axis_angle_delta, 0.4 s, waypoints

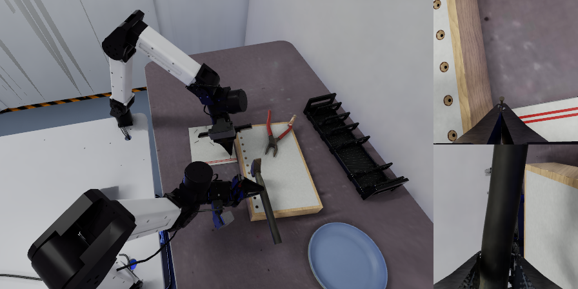R 378 -149 134, 98 -9 -20, -19 10 -98, 21. L 351 26 69, 16 -49 -86, -91 25 -32, 0. Camera 209 -374 719, 13 55 -82, 97 -23 0

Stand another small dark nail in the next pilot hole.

right position: 0.0 0.0 0.0; rotation: 0.85 -0.41 -0.34 0.2; gripper: 0.0
left position: 0.9 -2.8 1.5; rotation: -0.78 0.15 0.61 20.8; gripper: 0.0
